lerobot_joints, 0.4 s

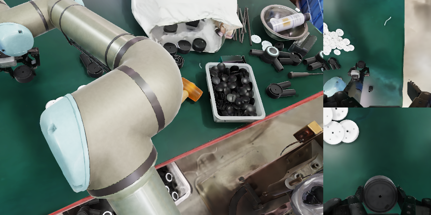R joints 115 -38 56 -108 -91 24, 678 198 54, 0 0 -100, -2 100 0, 58. L joints 72 -128 111 -103 -82 -16, 372 322 447, 51 0 -86, -2 100 -1, 87. Camera 82 7 781, 44 -26 -86, -28 -95 14
{"right_j1.pos": 114.6, "right_j2.pos": -37.9, "right_j3.pos": 55.9, "right_j4.pos": -108.2, "right_j5.pos": -90.6, "right_j6.pos": 24.3, "right_grip.pos": 66, "left_j1.pos": 72.1, "left_j2.pos": -127.6, "left_j3.pos": 110.9, "left_j4.pos": -103.2, "left_j5.pos": -81.8, "left_j6.pos": -15.9, "left_grip.pos": 100}

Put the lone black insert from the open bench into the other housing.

{"right_j1.pos": 106.6, "right_j2.pos": -47.7, "right_j3.pos": 69.7, "right_j4.pos": -112.5, "right_j5.pos": -90.6, "right_j6.pos": 16.2, "right_grip.pos": 51, "left_j1.pos": 72.1, "left_j2.pos": -127.6, "left_j3.pos": 110.9, "left_j4.pos": -103.2, "left_j5.pos": -81.8, "left_j6.pos": -15.9, "left_grip.pos": 100}
